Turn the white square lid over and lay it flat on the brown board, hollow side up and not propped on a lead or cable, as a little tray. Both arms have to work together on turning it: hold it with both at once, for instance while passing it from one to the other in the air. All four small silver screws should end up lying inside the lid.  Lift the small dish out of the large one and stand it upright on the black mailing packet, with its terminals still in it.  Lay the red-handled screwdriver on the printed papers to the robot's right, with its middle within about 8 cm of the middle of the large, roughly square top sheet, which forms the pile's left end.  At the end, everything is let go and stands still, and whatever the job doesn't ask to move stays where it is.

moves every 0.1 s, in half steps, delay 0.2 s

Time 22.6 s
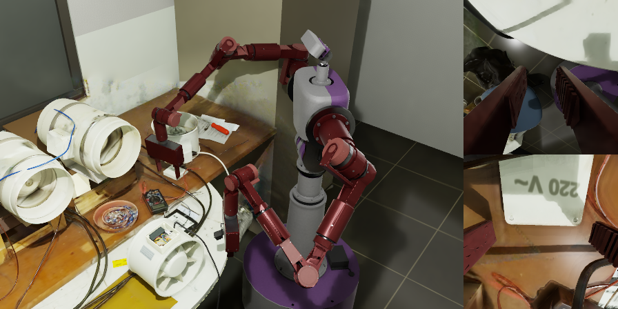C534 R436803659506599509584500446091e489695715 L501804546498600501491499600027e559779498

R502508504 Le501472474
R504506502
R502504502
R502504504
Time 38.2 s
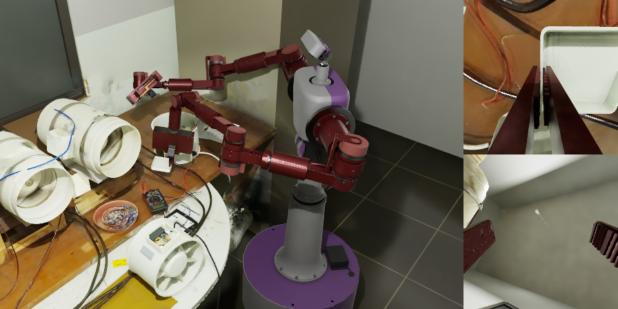C534 R420708680529447420569454556093e486744763 L439792658487599502401487508002e505715586

L504556500e502530504
L502512500
hold
hold
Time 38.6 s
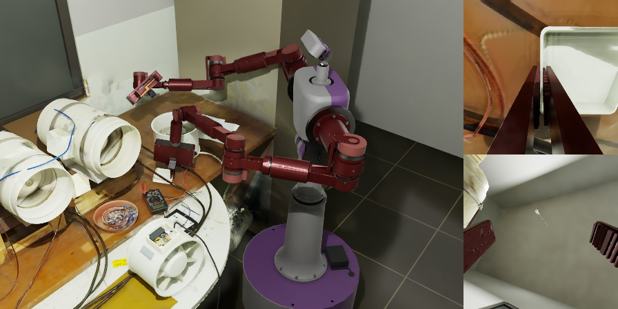C534 R420708680529447420569454556093e486744763 L439806658487599501401487508002e505722586

hold
L500500500500500500527
L500500500500500500527
L500500500500500500511
hold
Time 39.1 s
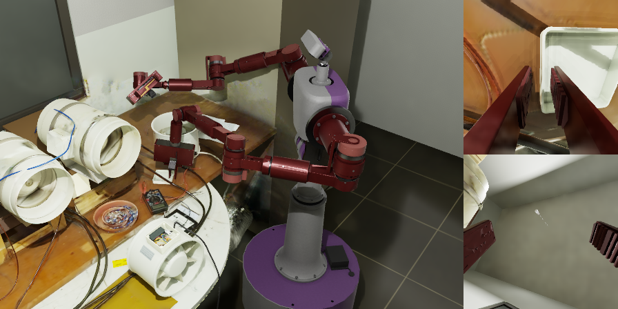C534 R420708680529447420569454556093e486744763 L439806658487599501401487508023e505722586

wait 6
L498470500e500484500
L498410500e500454500
L500398500e500446498
L500446502e500470500
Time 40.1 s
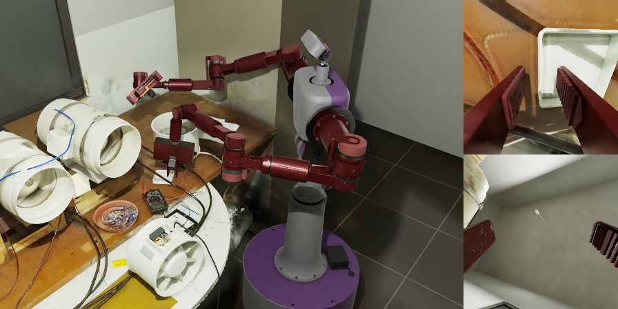C534 R420708680529447420569454556093e486744763 L439801658487599501401487508028e505720586

L498486500
hold
hold
hold
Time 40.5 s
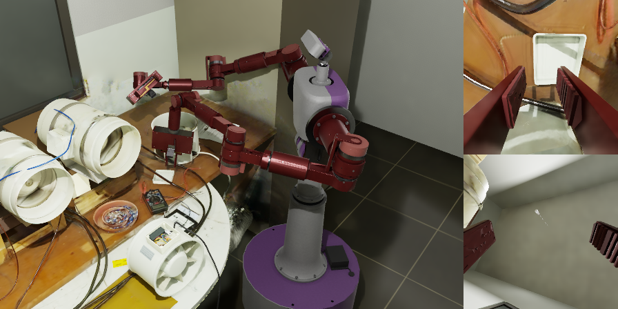C534 R420708680529447420569454556093e486744763 L438791658486599502401486508028e505714585

L505500492498506500500e499500492
L515496475496522496500e493500473
L523490454495538489500e487502450
L528484441495548487500e487504434
L531482439497550490500e488504428
L526480446499542492500e491504437
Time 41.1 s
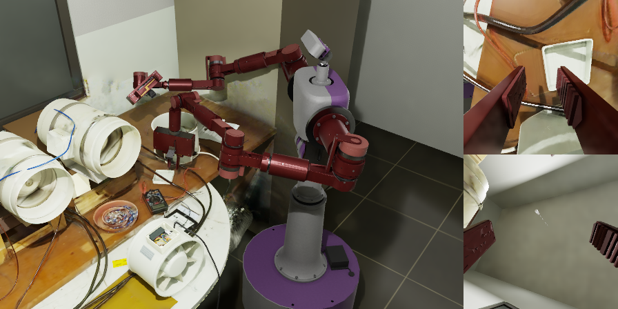C534 R420708680529447420569454556093e486744763 L442789652492600501405492529028e503714579

L514486463498526496500e496504459
L505494487500510498500e498502484
hold
hold
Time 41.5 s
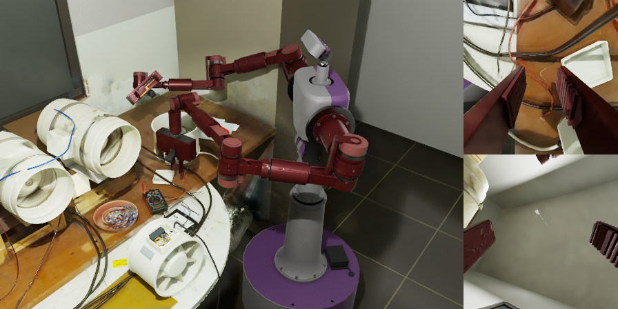C534 R420708680529447420569454556093e486744763 L447786642497600501415497553028e502715568

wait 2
L500502498500502500500e500502498
L503504492500508500500e499504492
L508508485500514498500e498510482
L511512475498520498500e499514474
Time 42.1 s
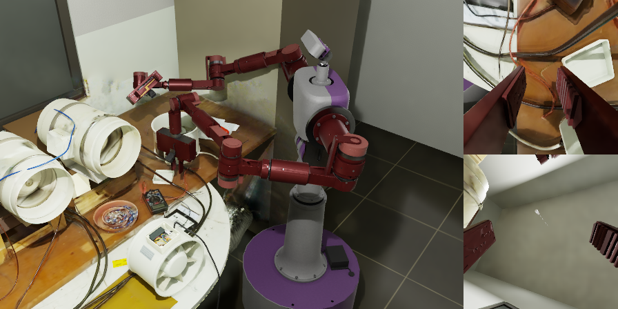C534 R420708680529447420569454556093e486744763 L447787642497600501416497555028e502716567

L513518469498528496500e499520468
L516520463500532496500e499524458
L519522456500536496500e502528448
L521522450500542496500e504532444
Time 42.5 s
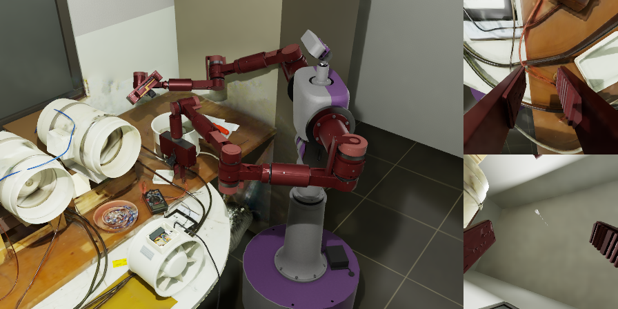C534 R420708680529447420569454556093e486744763 L450789637500600501428499569028e501719562

L524524446502544496500e506536440
L526524442502548496500e509538437
L529524439502550496500e513540435
L529524437502550498500e517540431
